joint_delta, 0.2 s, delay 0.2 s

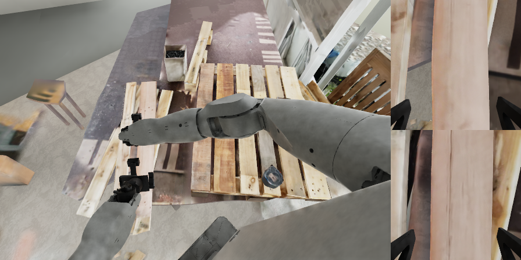R joints -50 -16 85 50 -122 2 -58, 690 -107 74, 38 -28 -88, -60 -80 0, 88. L joints 32 33 -77 -84 59 29 -19, 530 17 71, 46 -34 -82, -60 -80 -1, 90. Torso joints -57. Base. Head -42 60. Camera 185 5 913, 37 -34 -87, -68 -74 0

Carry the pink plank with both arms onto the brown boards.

R502501501491502499507502 L498491496511498497502499 B500500500
